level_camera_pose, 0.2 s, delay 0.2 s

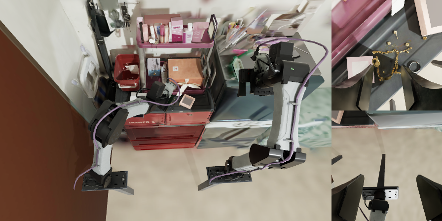R 353 620 412, -1 88 47, 100 -1 3, 87. L 9 902 529, 48 68 55, 75 0 -66, 45. Camera 923, 1 88 47, 100 -1 0
R588655353499588547600499503087 L502726382548568555575500434045

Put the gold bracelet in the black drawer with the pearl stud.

L502726382547569555575500434035
